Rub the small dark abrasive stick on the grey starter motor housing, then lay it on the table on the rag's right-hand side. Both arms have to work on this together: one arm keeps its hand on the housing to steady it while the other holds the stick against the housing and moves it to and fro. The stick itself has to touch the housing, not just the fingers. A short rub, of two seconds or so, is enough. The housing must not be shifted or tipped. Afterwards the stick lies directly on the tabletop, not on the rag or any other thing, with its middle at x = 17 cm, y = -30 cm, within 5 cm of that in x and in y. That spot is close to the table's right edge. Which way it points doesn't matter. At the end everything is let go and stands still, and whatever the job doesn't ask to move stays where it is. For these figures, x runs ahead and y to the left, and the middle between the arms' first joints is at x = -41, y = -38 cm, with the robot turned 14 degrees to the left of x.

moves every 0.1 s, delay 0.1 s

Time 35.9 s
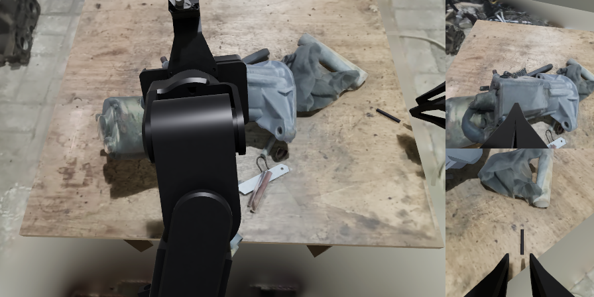C564 R577624328445573539558500582024e652572251 L491587318492558581599500511000e473604220

R505495501 L501489500503500501500
R505496501 L501489501503501500500
R505496502 L501488501503501500500
R506496502 L500488501503500500500
R506496502 L499490501503500501500
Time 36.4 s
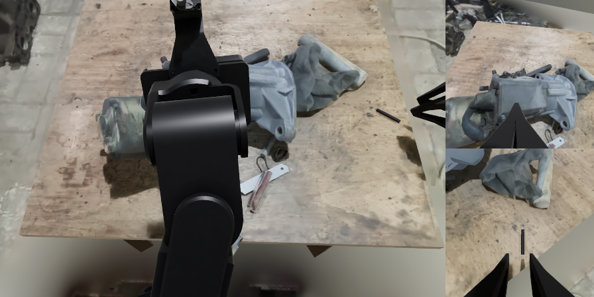C564 R577623328444573539558500582024e652572251 L492586318492558581599500510000e473604219

R505497502 L499493501
R501498501 L499495501
R499498501 L499496501
R499498501 L500497501
L500498501
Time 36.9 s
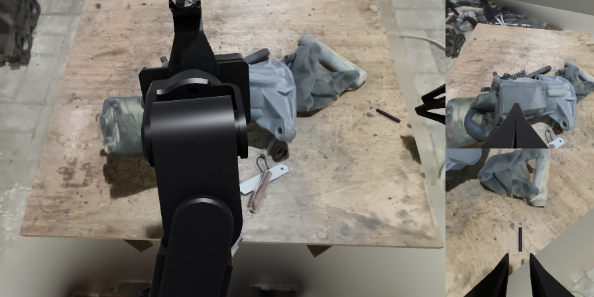C564 R578623328445573540558500581024e653572251 L492585318492557582599500510000e473604219

L500498501
hold
hold
hold
hold
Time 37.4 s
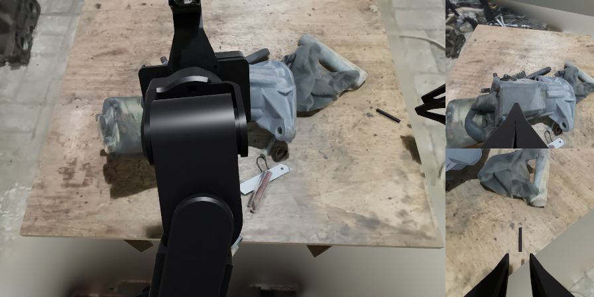C564 R578623328444573540558500581024e653572251 L492584318492557582599500510000e473604220

hold
hold
hold
hold
hold
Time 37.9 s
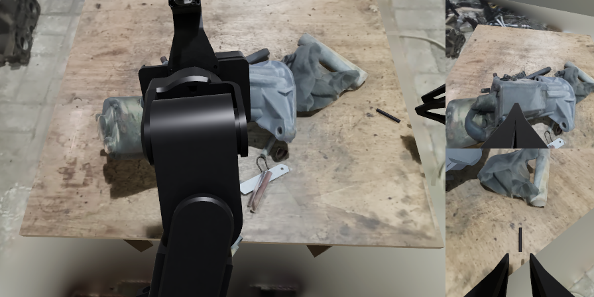C564 R578623328444573540558500581024e653572251 L492584318492557582599500510000e473604220

hold
hold
hold
hold
hold
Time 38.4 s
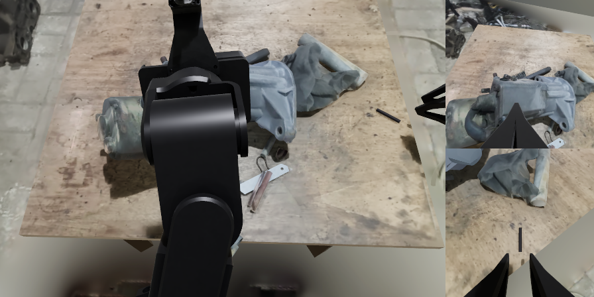C564 R578623328444573540558500581024e653572251 L492584318492557582599500510000e473604220

done
